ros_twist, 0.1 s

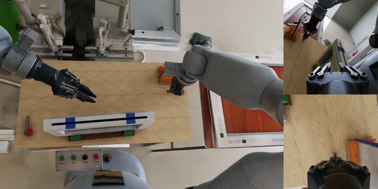R 405 -252 219, 0 0 -100, 100 -10 0, 3. L 310 55 421, -31 -85 -43, -81 1 58, 24. Camera 142 9 1068, 27 -15 -95, 0 -99 16

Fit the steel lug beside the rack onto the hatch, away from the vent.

right_twist: {linear: {x: -0.010, y: 0.024, z: 0.126}, angular: {x: 0.03, y: -0.08, z: 0.08}}
right_gripper: {position: 0.000}
left_twist: {linear: {x: 0.002, y: -0.003, z: 0.022}, angular: {x: 0.04, y: -0.41, z: -0.13}}
left_gripper: {position: 0.024}
